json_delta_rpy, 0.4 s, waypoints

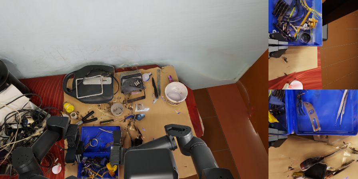R 220 131 69, 9 0 -100, -5 -100 0, 5. L 213 359 74, -52 -1 -85, -1 100 0, 4. Camera 43 43 1292, 45 -2 -89, -4 -100 0

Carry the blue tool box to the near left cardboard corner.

{"right": {"position": {"x": 1.6, "y": 2.7, "z": -17.0}, "rotation": {"roll": -0.4, "pitch": -0.7, "yaw": -0.3}, "grip": 0.00}, "left": {"position": {"x": -3.3, "y": 2.6, "z": -18.6}, "rotation": {"roll": 0.0, "pitch": 0.6, "yaw": -0.1}, "grip": 0.00}}
